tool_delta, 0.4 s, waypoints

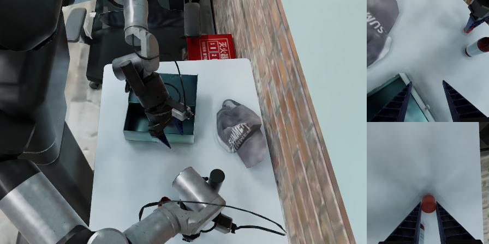R 16 1038 284, 0 100 0, -26 0 -96, 29. L -29 956 544, 40 82 -41, -59 -11 -80, 65. Camera 1057, 0 84 54, 100 0 0

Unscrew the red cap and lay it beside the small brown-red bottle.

R499498498500500500517 L476403447512466480501
